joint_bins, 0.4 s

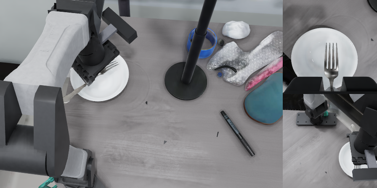R joints 41 83 60 -61 4 39, 162 162 91, 13 1 -99, 4 -100 -1, 4. Camera 35 -182 791, 27 30 -92, 75 -66 0

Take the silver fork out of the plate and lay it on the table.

82 111 105 144 123 74 0
